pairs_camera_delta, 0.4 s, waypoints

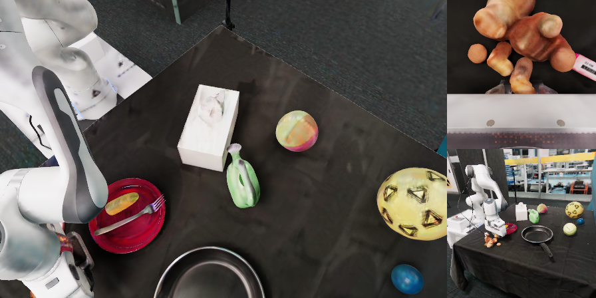R -329 252 637, 1 46 89, -60 -71 37, 27. Camera 716, -1 -46 -89

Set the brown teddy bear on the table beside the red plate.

position x=-1 y=+0 z=+0 rotation rx=-0.1 ry=-0.1 rz=+0.1 grip=+21
